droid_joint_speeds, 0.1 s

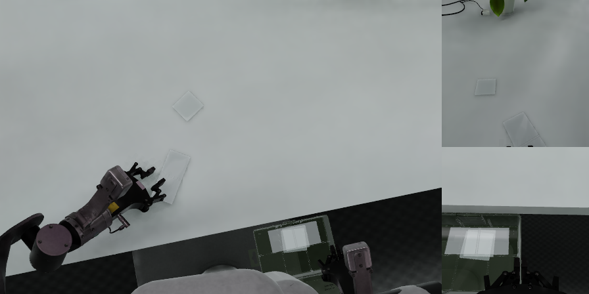R joints -87 11 0 -123 8 -9 -7, 71 -255 -18, 70 -1 -71, -1 -100 1, 1. L joints -28 69 82 -118 -46 4 1, 292 79 33, 39 -71 -58, -86 -50 3, 24. Camera 144 -29 1109, 17 -4 -99, -21 -98 0

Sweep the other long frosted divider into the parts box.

[0.00, 0.00, 0.00, 0.00, 0.00, 0.00, 0.00, 1.00, 0.01, -0.43, 0.01, 0.38, 0.13, -0.03, -0.02, 0.64]
